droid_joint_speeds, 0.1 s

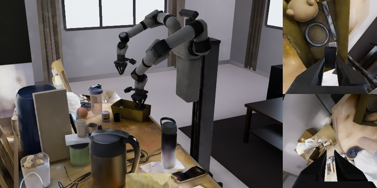R joints -64 92 -74 -104 -28 -40 -52, 306 -384 212, 0 1 -100, 66 75 1, 21. L joints -74 5 -105 -85 108 39 14, 277 -68 81, -12 -19 -97, -81 -56 21, 30. Camera 913 1703 845, -32 -88 -34, -94 34 0

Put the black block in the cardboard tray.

[0.00, 0.00, 0.00, 0.00, 0.00, 0.00, 0.00, 0.77, 0.18, -0.04, -0.04, 0.01, 0.16, -0.14, 0.20, 0.99]
